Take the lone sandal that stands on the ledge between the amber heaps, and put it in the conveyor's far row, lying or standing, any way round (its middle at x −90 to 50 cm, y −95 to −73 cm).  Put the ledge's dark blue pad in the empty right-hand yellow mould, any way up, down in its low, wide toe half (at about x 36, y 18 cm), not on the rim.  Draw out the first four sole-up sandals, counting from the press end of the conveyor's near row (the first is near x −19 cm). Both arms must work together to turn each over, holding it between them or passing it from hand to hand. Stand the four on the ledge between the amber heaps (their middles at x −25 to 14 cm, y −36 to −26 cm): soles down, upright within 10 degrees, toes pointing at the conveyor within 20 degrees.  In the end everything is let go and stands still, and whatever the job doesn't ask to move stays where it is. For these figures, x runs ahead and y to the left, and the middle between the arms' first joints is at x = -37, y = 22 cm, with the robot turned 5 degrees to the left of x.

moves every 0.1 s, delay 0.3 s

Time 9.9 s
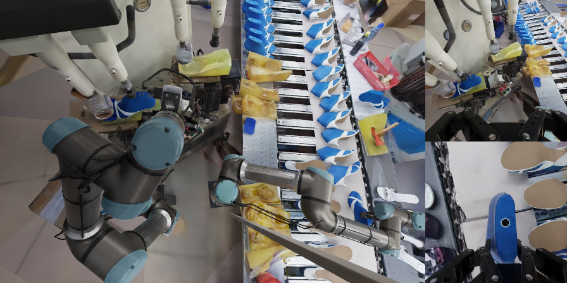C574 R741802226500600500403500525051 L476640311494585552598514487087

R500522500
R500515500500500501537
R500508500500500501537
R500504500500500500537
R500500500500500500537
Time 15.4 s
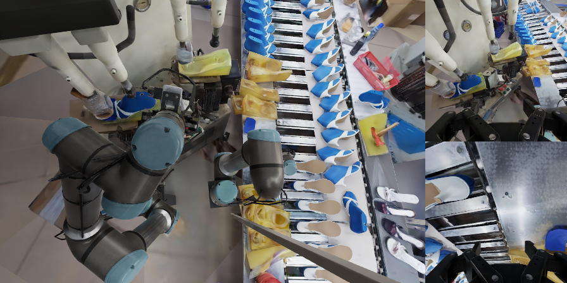C574 R624809336521578559404505528087 L476640311494585552598514487087

R405510554510490502500
R418514548509490502500
R430518542508491502500
R451525534505494502500
R469531528503496501500
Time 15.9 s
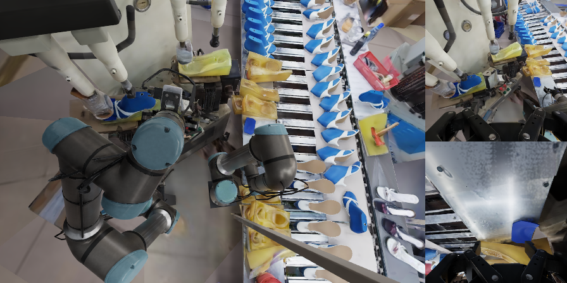C574 R595812355516570570402502520087 L476640311494585552598514487087

R482526519502498501500
R491519512
R495511506
R497506503
R499503501
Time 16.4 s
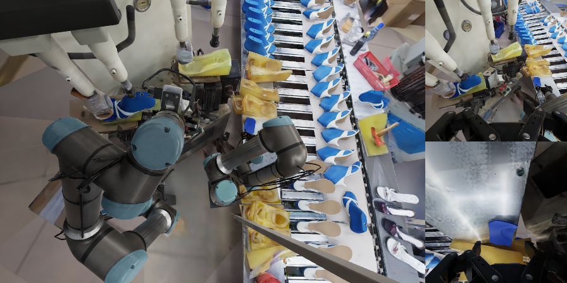C574 R582819365510566574401500514087 L476640311494585552598514487087

hold
hold
hold
hold
hold
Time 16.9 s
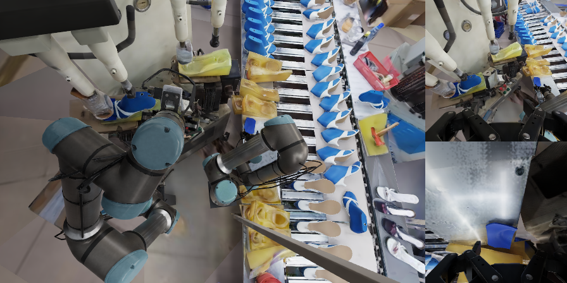C574 R581821367510566575401500514087 L476640311494585552598514487087

R500509506500501501500
R501518511500502503500
R502525514500502503500
R502529515
R502529514
R502527513
R501521510
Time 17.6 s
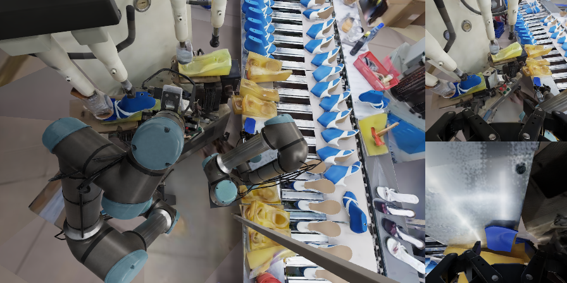C574 R581825368510566575401498515087 L476640311494585552598514487087

R501515507
R500509504500500500460
R500505502500500500460
R500502501500500500460
hold
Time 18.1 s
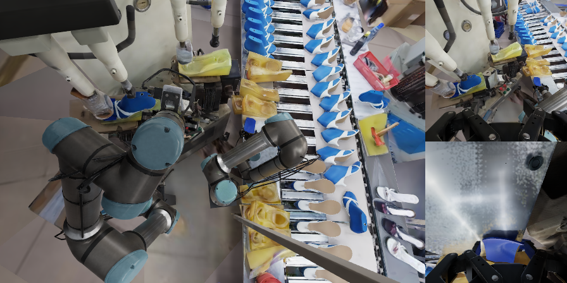C574 R582832372510566575401497515087 L476640311494585552598514487087

R500500501500500500460
R500500500500500500460
R500494497500500500460
R501488494
R501475488
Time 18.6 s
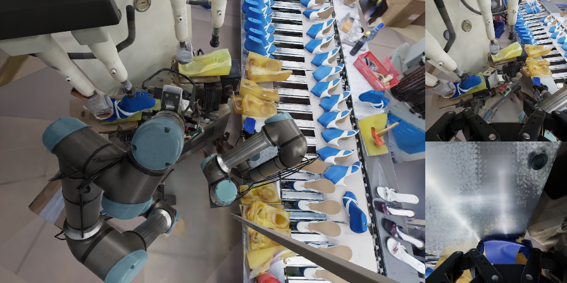C574 R582833372510566575401497515076 L476640311494585552598514487087

R501464483
R498444479501497498490
R494428477502494496490
R486413485504488493490
R478403494505483490490
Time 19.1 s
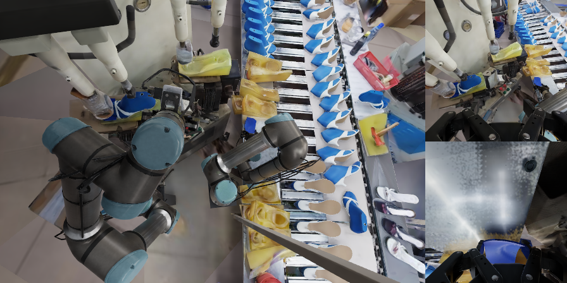C574 R582828370509566574401497515076 L476640311494585552598514487087

R465400505506478488490
R454399513507474487490
R443402518506471486490
R434405520506468485490
R428407521505466485490
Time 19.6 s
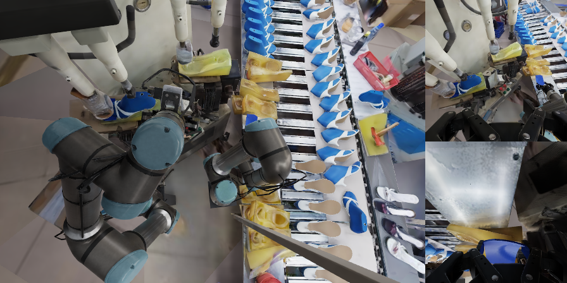C574 R578803367504563578400504502076 L476640311494585552598514487087

R424409520504465485490
R421411520502463486490
R419413520501462487490
R417416524500460488490
R415419527500459489490
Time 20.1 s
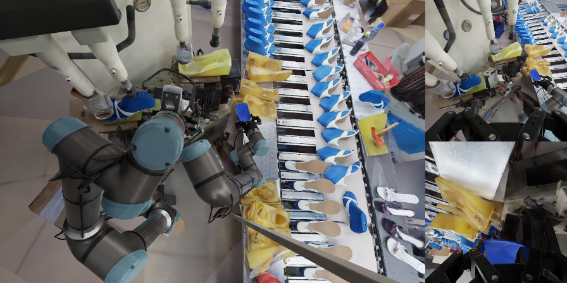C574 R559775374487559579407519470076 L476640311494585552598514487087

R412427532499457489490
R408434535498456489490
R404446540498456489490
R401456542498456489490
R407468545498460490490
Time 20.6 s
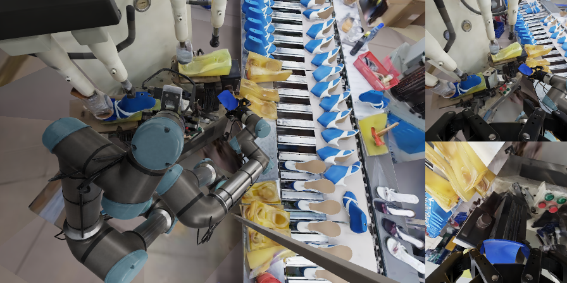C574 R535750382463563569430530435076 L476640311494585552598514487087

R415478546499464490490
R435486545499474493490
R453493543500483495490
R471496532500491497490
R483499521500495499490
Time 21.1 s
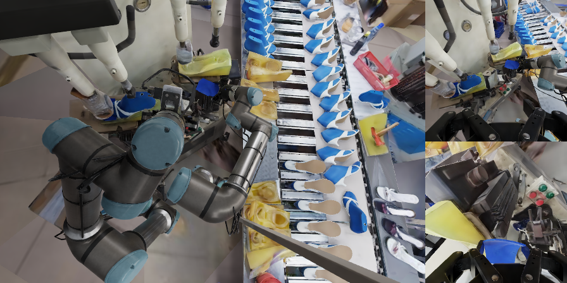C574 R508738395445569547467534412076 L476640311494585552598514487087

R491499512
R496499506
R498499503
R499499501
hold
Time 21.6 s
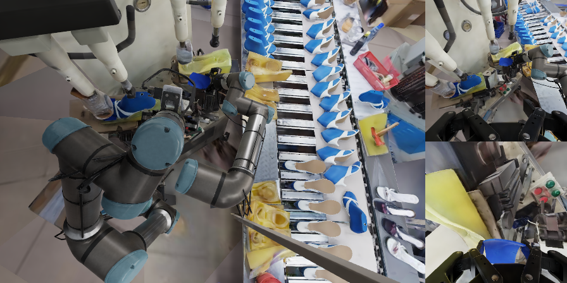C574 R499737404442571541478534409076 L476640311494585552598514487087

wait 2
R495501514
R490501529
R483501549
R478501564
R477502566
R478502564
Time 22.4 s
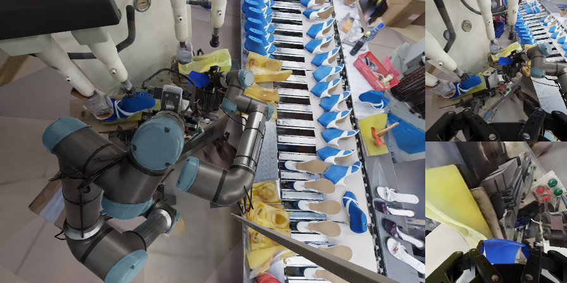C574 R497736408442571540478534409076 L476640311494585552598514487087

R482504552
R486505541
R490506529
R493506519
R496505511500501499514
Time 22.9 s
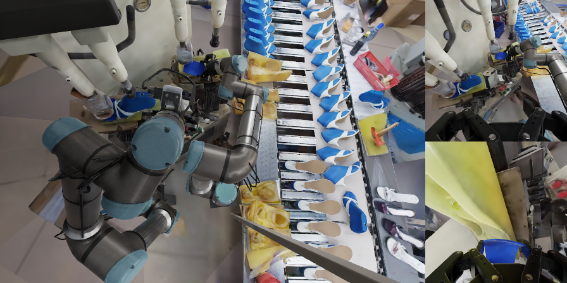C574 R491737426442571540478534409076 L476640311494585552598514487087

R498503506500501499512
R500502503500500499512
R501501501500500499512
R501501500500500500510
hold
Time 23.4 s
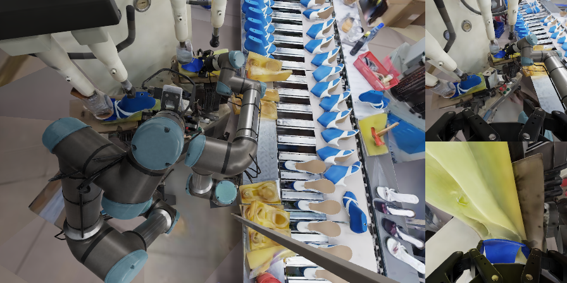C574 R489738431442571540478534409076 L476640311494585552598514487087

hold
hold
R501495492
R502489485
R504480470
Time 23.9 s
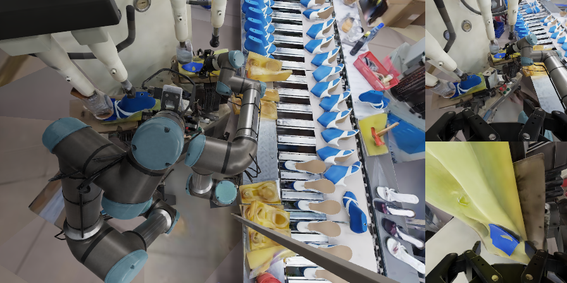C574 R489738432443571540478534409087 L476640311494585552598514487087

R505472457
R510470440
R515470427
R527479425497504500500
R537488426494509501500
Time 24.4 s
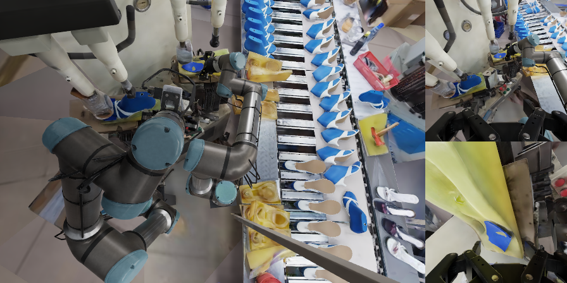C574 R490735426442571540478534409087 L476640311494585552598514487087

R550501433489516502500
R560510440485521502500
R571520447481527503500
R578527451478531504500
R584532455476535504500
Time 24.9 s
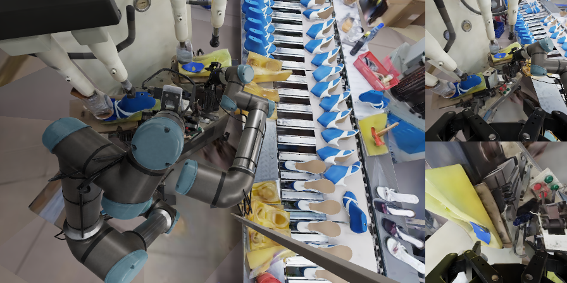C574 R499730405444573541472530409087 L476640311494585552598514487087

R589536456475537505500
R592539458474540505500
R595540458474542506500
R597541458474543506500
R598542458474545506500
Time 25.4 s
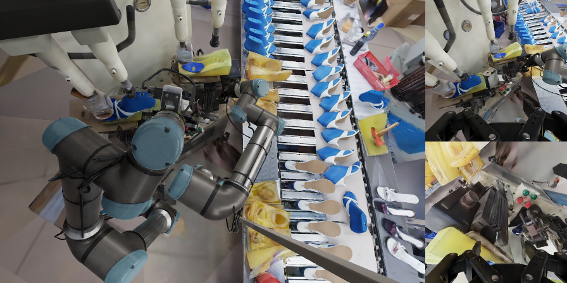C574 R522738390454580540443508418087 L476640311494585552598514487087

R599542457474546506500
R599543456475547506500
R600543455475547506500
R600542454476548506500
R600542452477548505500
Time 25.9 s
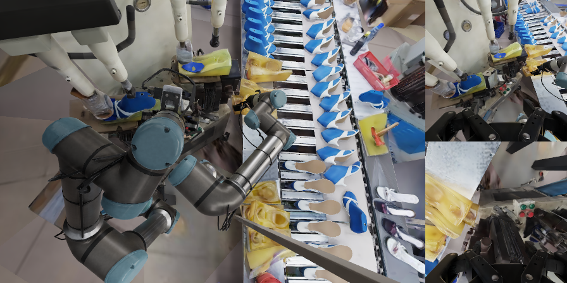C574 R551750378466587535413485453087 L476640311494585552598514487087

R599541451477549505500
R599541449478549504500
R598540448479549504500
R599539447480549503500
R598539445481549503500
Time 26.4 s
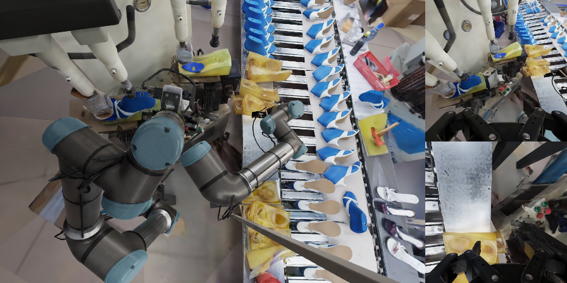C574 R581763364476593526404474505087 L476640311494585552598514487087

R597539444482549502500
R596539443483549501500
R594539442484548500500
R594539441485547500500
R592539440486546499500
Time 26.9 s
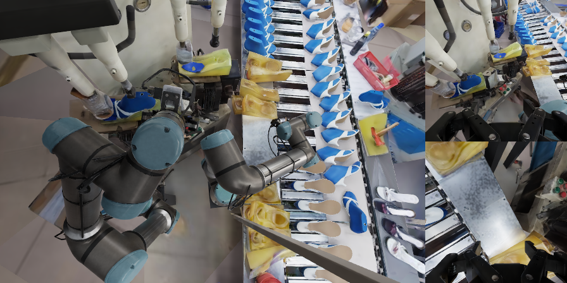C574 R610775347483597517421477556087 L476640311494585552598514487087

R590540439487545499500
R587541439488544498500
R584542440490542498500
R578542442491539497500
R573543445492537497500
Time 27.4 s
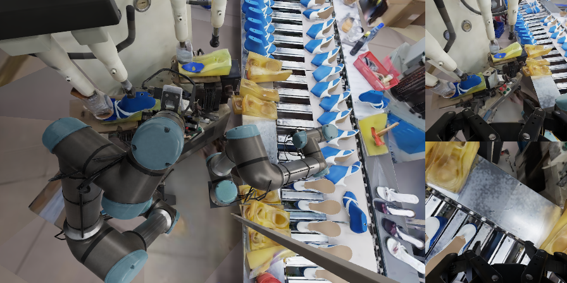C574 R637787330489599508457488590087 L476640311494585552598514487087

R563544452494531497500
R554545458495527498500
R537546470497519498500
R523548481498512499500
R512536489499507499500
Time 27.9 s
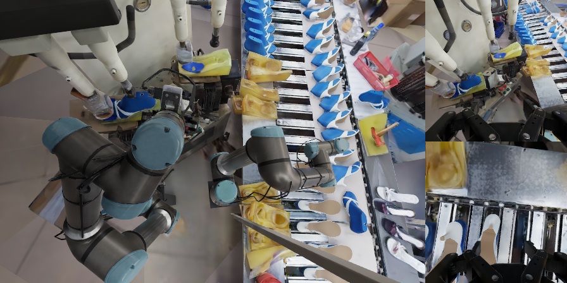C574 R660800313493600502496498600087 L476640311494585552598514487087

R506525495499504500500
R502515497
R501507499
R501504499
hold
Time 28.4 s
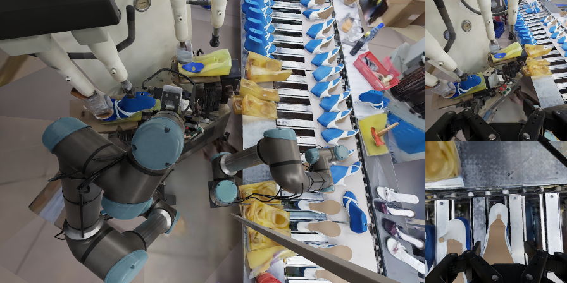C574 R667812307495600501509500600087 L476640311494585552598514487087

hold
hold
hold
hold
hold
